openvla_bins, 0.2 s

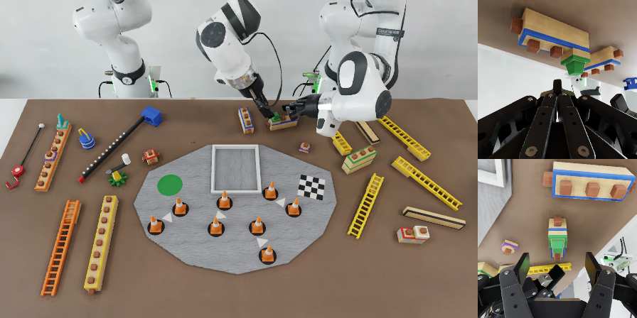R 92 -164 1101, 45 41 80, -28 -78 56, 71. L 155 -170 1122, -60 -10 79, -69 57 -45, 0. Camera 890, 3 -59 -81

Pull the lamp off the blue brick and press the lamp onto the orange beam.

133 132 136 128 128 128 209 129 132 133 128 128 128 0
